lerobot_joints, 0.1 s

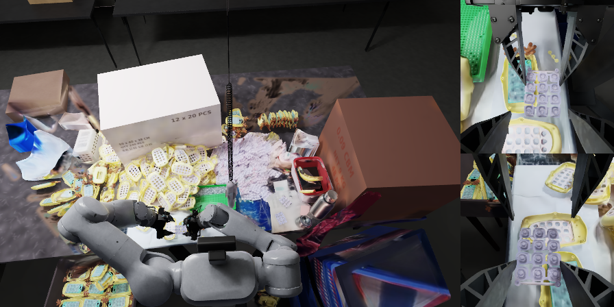R joints -68 -75 31 -98 -5 46 44, 275 180 82, 1 67 -74, 100 -2 0, 43. L joints 140 44 -84 -111 -56 -17 -21, 279 234 105, 2 -50 -87, -100 -3 0, 56. Camera -126 -27 1407, 53 -3 -85, -5 -100 0
{"right_j1.pos": -67.9, "right_j2.pos": -75.5, "right_j3.pos": 31.0, "right_j4.pos": -97.9, "right_j5.pos": -4.9, "right_j6.pos": 46.0, "right_j7.pos": 44.4, "right_grip.pos": 52, "left_j1.pos": 140.3, "left_j2.pos": 43.9, "left_j3.pos": -83.5, "left_j4.pos": -111.3, "left_j5.pos": -56.1, "left_j6.pos": -16.7, "left_j7.pos": -20.5, "left_grip.pos": 68}

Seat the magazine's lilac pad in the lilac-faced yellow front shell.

{"right_j1.pos": -66.7, "right_j2.pos": -76.5, "right_j3.pos": 30.4, "right_j4.pos": -96.3, "right_j5.pos": -5.0, "right_j6.pos": 45.1, "right_j7.pos": 45.5, "right_grip.pos": 44, "left_j1.pos": 140.5, "left_j2.pos": 44.3, "left_j3.pos": -83.8, "left_j4.pos": -111.0, "left_j5.pos": -55.4, "left_j6.pos": -17.2, "left_j7.pos": -21.2, "left_grip.pos": 68}
